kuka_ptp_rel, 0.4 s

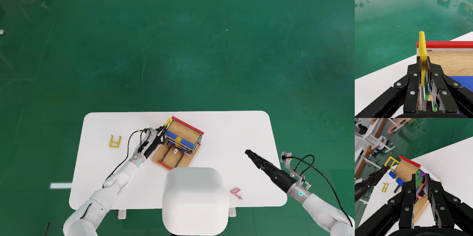R joints -98 8 83 65 21 -58 5, 484 -324 323, 74 59 -32, 28 -70 -65, 15. L joints 120 -59 -128 -69 -8 0 53, 660 80 194, 84 -45 -30, -48 -88 0, 8. Camera 75 8 1393, 47 1 -88, 4 -100 1

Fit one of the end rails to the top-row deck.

R: GRIP(14.9)
L: PTP_REL {A1 -0.50, A2 0.33, A3 0.64, A4 0.66, A5 -0.32, A6 0.77, A7 -0.31}
L: GRIP(29.2)
